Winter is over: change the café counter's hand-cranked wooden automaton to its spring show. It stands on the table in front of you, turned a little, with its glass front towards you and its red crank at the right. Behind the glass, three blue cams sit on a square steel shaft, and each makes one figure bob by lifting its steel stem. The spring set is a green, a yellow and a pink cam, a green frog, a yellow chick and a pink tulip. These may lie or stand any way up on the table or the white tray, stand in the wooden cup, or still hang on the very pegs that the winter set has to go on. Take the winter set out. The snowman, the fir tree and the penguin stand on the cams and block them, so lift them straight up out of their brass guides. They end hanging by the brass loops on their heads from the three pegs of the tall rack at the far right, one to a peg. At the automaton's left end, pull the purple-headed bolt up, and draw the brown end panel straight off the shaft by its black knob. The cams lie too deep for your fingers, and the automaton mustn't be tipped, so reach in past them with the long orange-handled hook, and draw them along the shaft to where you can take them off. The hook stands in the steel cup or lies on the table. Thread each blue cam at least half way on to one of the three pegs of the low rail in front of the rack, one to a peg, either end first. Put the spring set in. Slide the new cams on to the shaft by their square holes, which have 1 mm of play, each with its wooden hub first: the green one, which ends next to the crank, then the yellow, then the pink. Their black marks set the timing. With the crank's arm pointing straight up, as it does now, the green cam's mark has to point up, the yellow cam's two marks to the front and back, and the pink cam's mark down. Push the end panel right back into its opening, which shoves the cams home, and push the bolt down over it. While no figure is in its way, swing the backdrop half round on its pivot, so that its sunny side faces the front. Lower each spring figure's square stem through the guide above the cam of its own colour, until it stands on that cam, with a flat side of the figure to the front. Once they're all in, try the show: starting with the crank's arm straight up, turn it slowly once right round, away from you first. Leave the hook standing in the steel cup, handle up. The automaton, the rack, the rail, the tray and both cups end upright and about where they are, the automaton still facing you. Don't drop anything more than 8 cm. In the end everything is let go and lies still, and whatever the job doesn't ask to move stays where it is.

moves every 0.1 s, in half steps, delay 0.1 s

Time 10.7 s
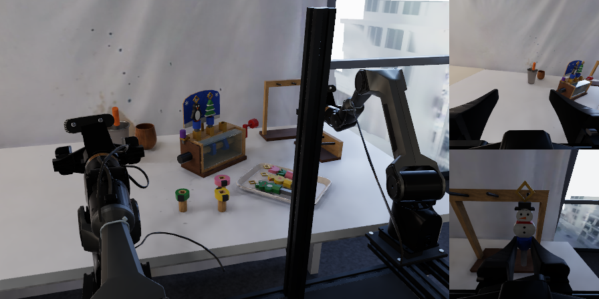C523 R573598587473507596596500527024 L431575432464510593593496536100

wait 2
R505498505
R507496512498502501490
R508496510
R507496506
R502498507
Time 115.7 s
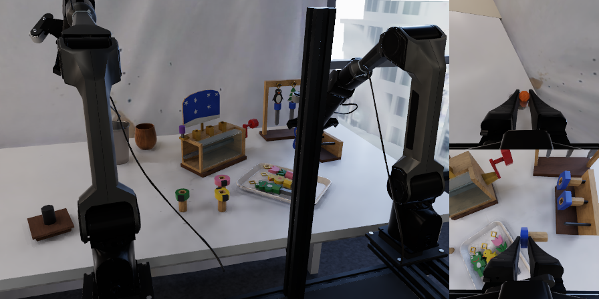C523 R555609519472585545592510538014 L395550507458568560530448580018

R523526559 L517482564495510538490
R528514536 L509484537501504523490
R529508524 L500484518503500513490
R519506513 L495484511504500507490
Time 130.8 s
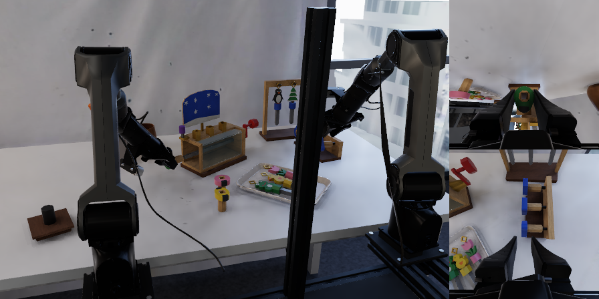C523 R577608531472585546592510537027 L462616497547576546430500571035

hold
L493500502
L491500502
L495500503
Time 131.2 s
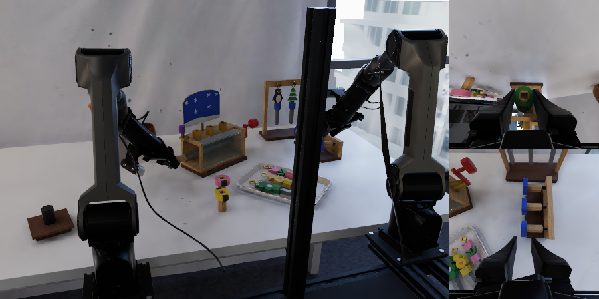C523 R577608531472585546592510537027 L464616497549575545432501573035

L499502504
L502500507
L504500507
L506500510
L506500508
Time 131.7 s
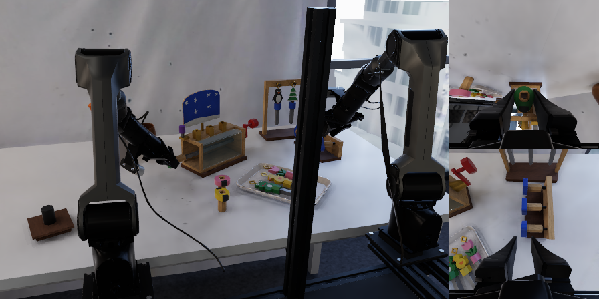C523 R577608531472585546592510537027 L463616498549574545431501573035

L510502511
L513500514
L517498516
L517498514
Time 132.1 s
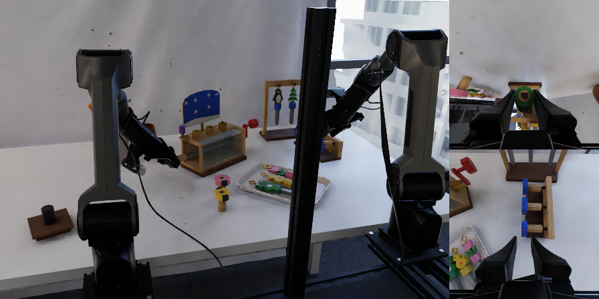C523 R577607531472585546592510537027 L464616499549574545431501572035

L514496512
L511496507
L509496504
L507496504
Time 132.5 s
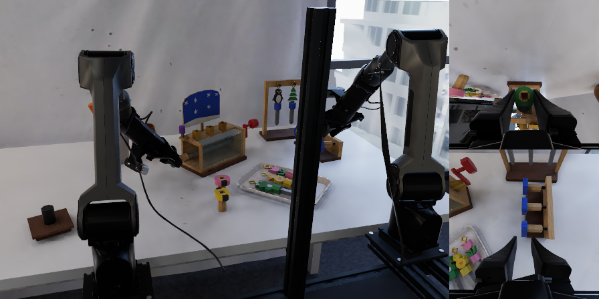C523 R577607531472585546592510537027 L465616500549575546430501572035

L507496504
L507496504
L506496501
L504496501
L504498501
L504498499
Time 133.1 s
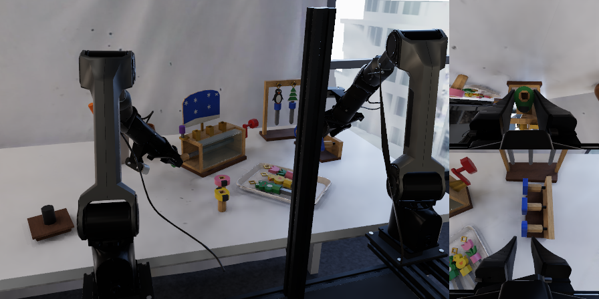C523 R577607531472585546592510537027 L466616501548575546430501572035

L504498499
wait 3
L507498504
L512498509
L519498517
L524498520
L526498521
L526498521
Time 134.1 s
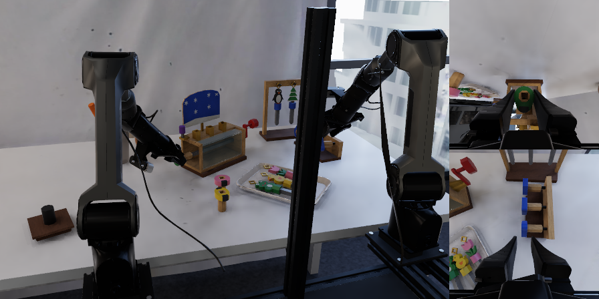C523 R577607531472585546592510537027 L468616503548575546431500572035

L524498520499502498490
L522498518
L517500514
L514500512
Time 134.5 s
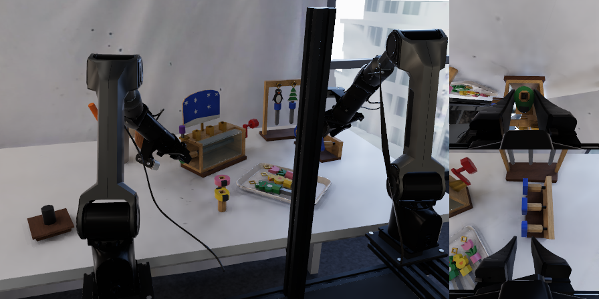C523 R577607531472585546592510537027 L472616507548575546430501572035

L509500506
L505500503
L504500501
hold
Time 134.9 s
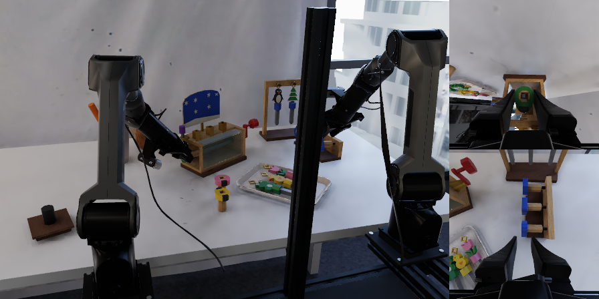C523 R577607531472585546592510537027 L473616508549575545430502572035

L504500501500502500514
L504500501500502500512
L504500501500502500509
L492506500
L485508501
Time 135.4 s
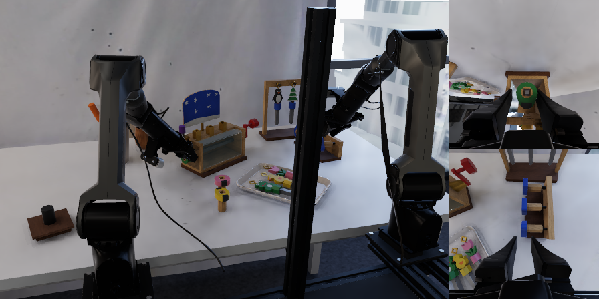C523 R577607531472585546592510537027 L475615508550574545432502573046

L488508499
L480492491
L467476482
L471456458500500502500
L483440436500502502500
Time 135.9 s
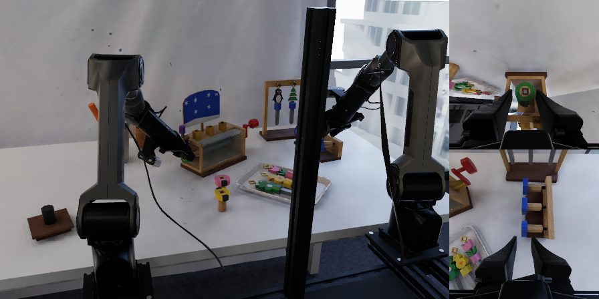C523 R577607531472585546592510537027 L472613506550574545432501574046

L519440406498508501529
L548446386495514503529
L566464372494518507515
L576478366491524510500
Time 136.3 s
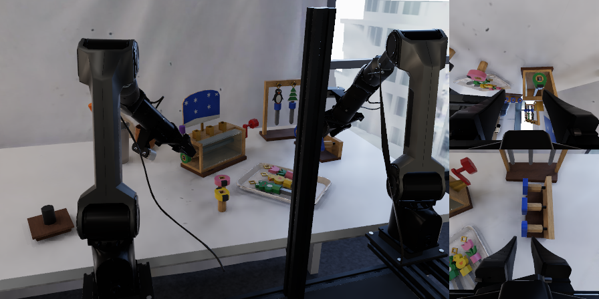C523 R577607531472585546592510537027 L475603492550576542436500577073

L576500364490528514500
L572516365489532520500
L565532376488534522500
L556540390488534524500
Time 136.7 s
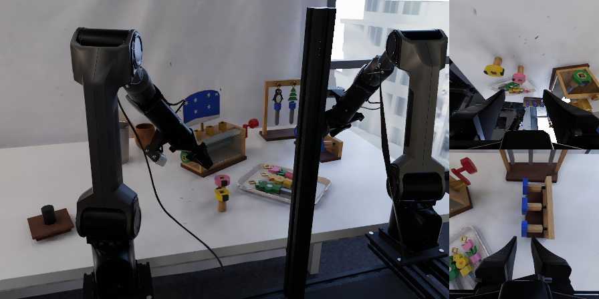C523 R577607531472585546592510537027 L488602469551581528451500587074

L539536417491528520500
L527528439496522517500
L512516468499512512500
L503508486501504506500
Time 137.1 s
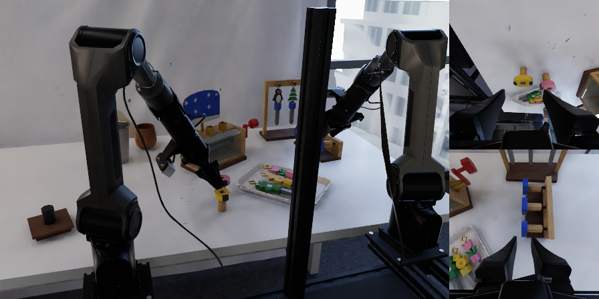C523 R577607531472585546592510537027 L495607455546588515467501595074

L499504496
hold
hold
L496502499
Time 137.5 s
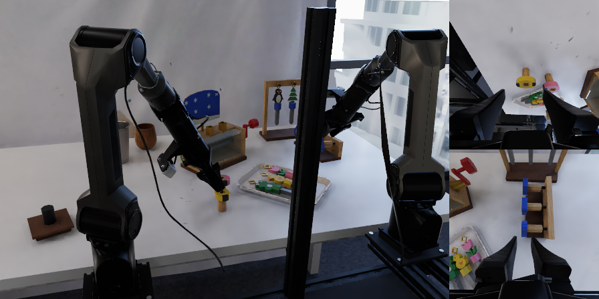C523 R577607531472585546592510537027 L495607454545588514469501595074

hold
hold
hold
hold
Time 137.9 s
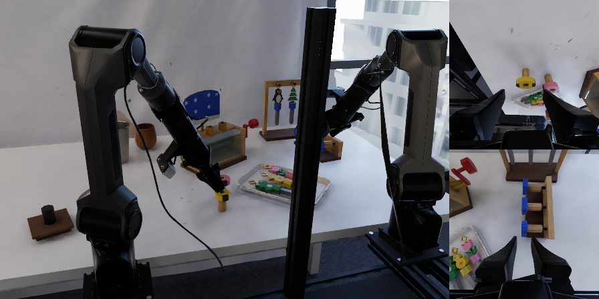C523 R577607531472585546592510537027 L495608454544589515468500595074

hold
L507516504500494500500
L512530509500488500500
L518544513500488500500
L521552513499488498500
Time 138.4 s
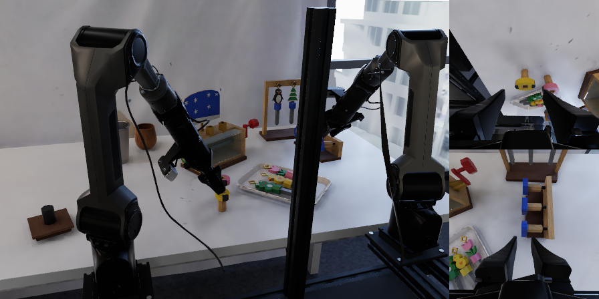C523 R577607531472585546592510537027 L496610454543589517466499594074

L520546511499494498500
L518538509
L515528506
L512522503
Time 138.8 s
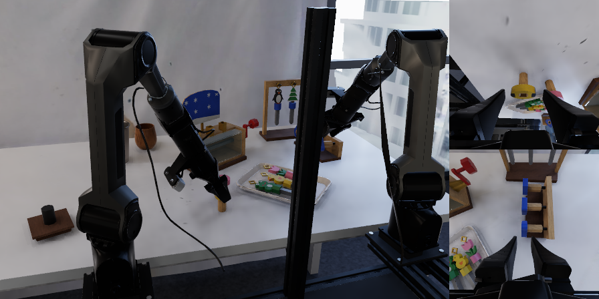C523 R577607531472585546592510537027 L499617456543588519462499592074

L506514501
L504510501
L502508499
L502506499
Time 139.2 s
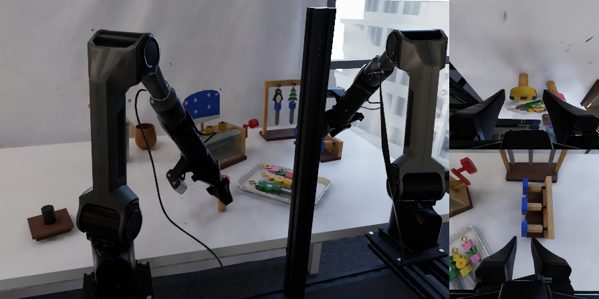C523 R577607531472585546592510537027 L500618457543588519462499592074

L502506499498500500460
L502506499498500500460
L502506499498500500460
L500504498500500500460
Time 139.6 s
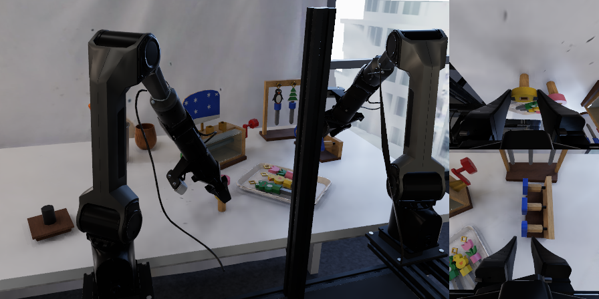C523 R577607531472585546592510537027 L500618457543588518462499592049

L500504498500500502460
L500504498500500502460
L500488498
L500472498
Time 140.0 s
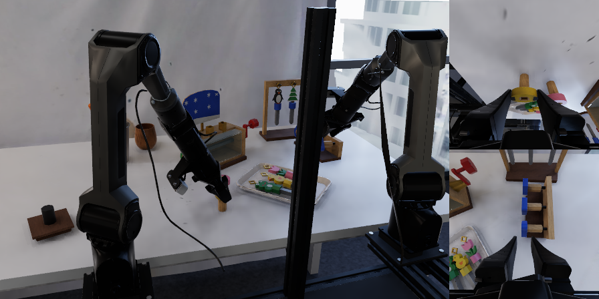C523 R577607531472585546592510537027 L500618457543588519461499592049

L494458499507506506490
L491444504515514508490
L482448508531528518490
L475460510543538527490
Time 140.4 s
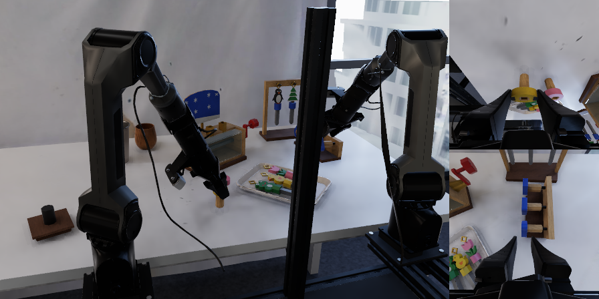C523 R577607531472585546592510537027 L498614456540589520465494594049

L467470510551546535490
L462476513555550538490
L459476515555552538490
L459476517554552540490
